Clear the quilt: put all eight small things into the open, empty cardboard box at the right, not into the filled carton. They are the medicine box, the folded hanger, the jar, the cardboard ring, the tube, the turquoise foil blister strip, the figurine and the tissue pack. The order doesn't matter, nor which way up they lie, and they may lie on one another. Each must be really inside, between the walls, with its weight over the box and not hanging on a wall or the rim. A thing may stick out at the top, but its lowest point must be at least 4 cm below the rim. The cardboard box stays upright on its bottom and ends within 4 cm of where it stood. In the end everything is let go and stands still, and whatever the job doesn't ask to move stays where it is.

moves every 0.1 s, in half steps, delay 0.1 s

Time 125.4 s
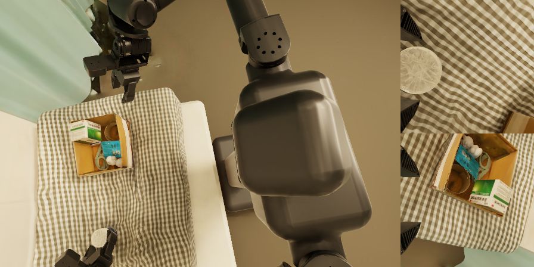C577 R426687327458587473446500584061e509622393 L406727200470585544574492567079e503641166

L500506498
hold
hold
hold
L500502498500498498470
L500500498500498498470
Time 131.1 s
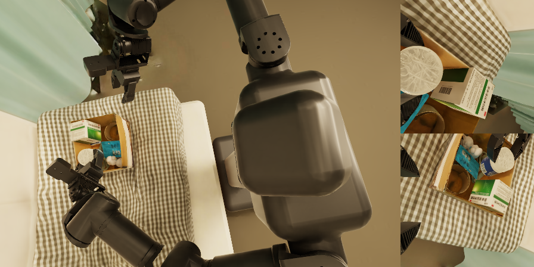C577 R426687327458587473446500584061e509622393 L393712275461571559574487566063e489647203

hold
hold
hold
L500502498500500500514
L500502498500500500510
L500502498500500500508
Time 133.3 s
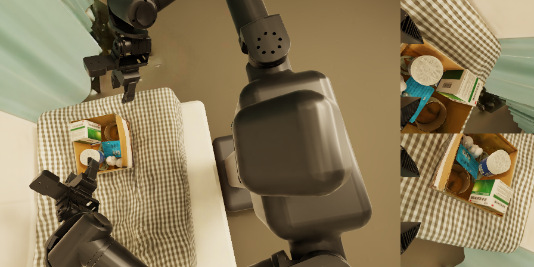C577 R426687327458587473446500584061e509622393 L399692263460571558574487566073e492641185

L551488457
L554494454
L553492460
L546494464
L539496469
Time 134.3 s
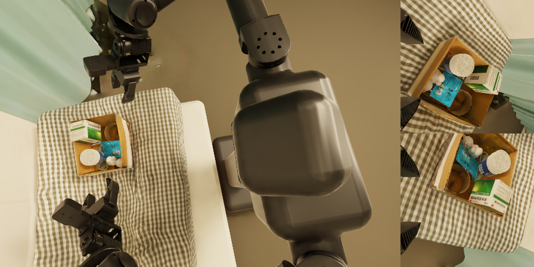C577 R426687327458587473446500584061e509622393 L417689247461571559574487566073e505644165

L513496488
L512498490
L510498490
L510498490
L510498492
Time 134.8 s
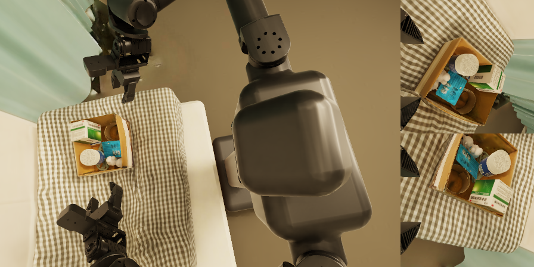C577 R426687327458587473446500584061e509622393 L420689245461571559574487566073e508645162

L505498497
hold
hold
hold
hold
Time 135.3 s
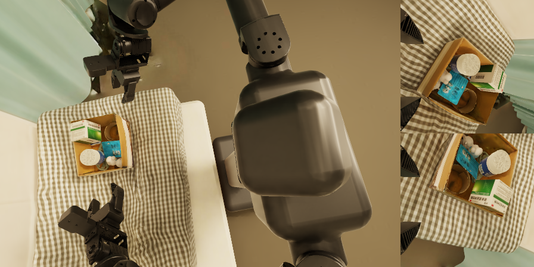C577 R426687327458587473446500584061e509622393 L421689244461571559574487566073e509645161

hold
hold
hold
hold
hold
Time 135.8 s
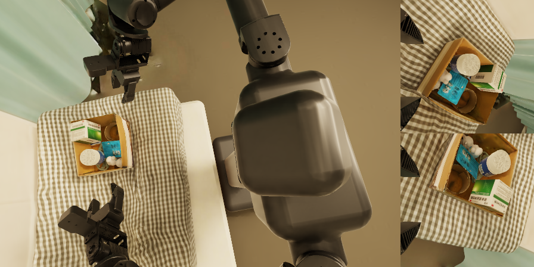C577 R426687327458587473446500584061e509622393 L421689244461571559574487566073e509645161

hold
hold
hold
hold
hold
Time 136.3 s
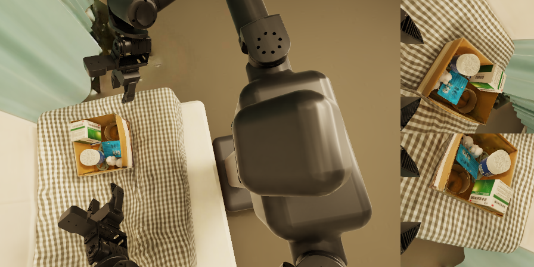C577 R426687327458587473446500584061e509622393 L421689244461571559574487566073e509645161

done
